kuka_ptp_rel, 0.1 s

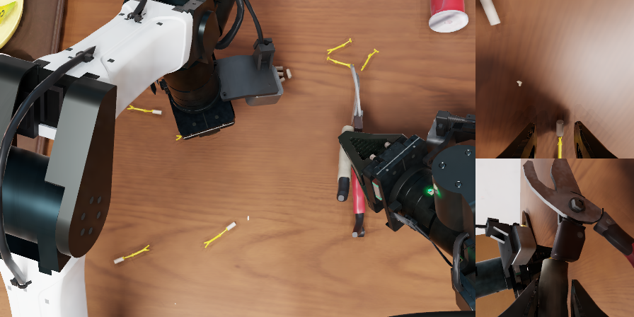R joints 29 99 17 59 -15 87, 310 -34 87, 66 66 -36, -29 -22 -93, 20. L joints -17 121 81 -50 0 54, 369 145 21, 1 0 -100, -94 -34 -1, 24. Camera -8 -1 868, 36 11 -93, 6 -99 -10

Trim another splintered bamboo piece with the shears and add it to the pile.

R: GRIP(0.0)
L: PTP_REL {A1 0.03, A2 0.18, A3 0.23, A4 -0.29, A5 0.00, A6 0.11}
L: GRIP(24.0)
